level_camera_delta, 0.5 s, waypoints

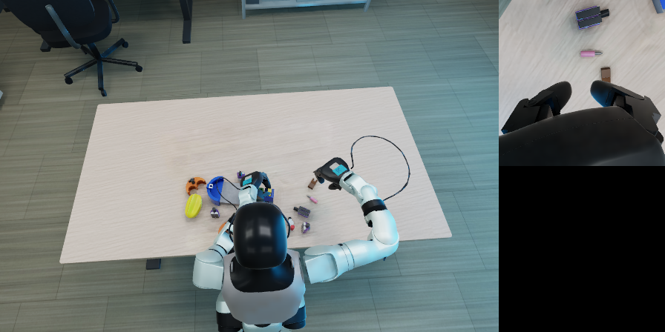R 254 930 425, 0 100 0, -75 0 66, 21, tips -11 67 126, -10 96 123, -47 42 56. L 49 1022 440, 61 78 -10, 12 4 99, 12, tips 9 70 124, 9 90 127, 46 40 54. Camera 1105, -2 88 47, 100 2 0

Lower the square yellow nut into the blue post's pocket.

R500500500500499500505t500501500m500500500 L500504500499500499488i500500500
